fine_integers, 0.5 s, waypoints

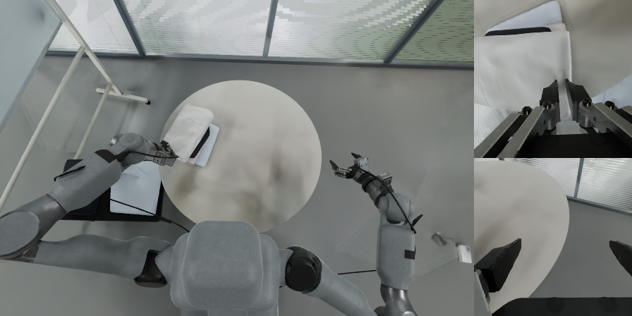R 415 -463 164, 76 30 -58, 37 -93 0, 100. L 422 254 143, 31 -15 -94, -84 42 -34, 9. Camera 64 -20 1186, 31 -1 -95, 2 -100 1
41501,-46254,16417,-26014,-4972,-13496,10040,42236,25427,14275,-15375,24901,-4396,943

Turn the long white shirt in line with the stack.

41501,-46254,16417,-26014,-4972,-13496,10040,41063,21947,14262,-17313,23371,-4073,0
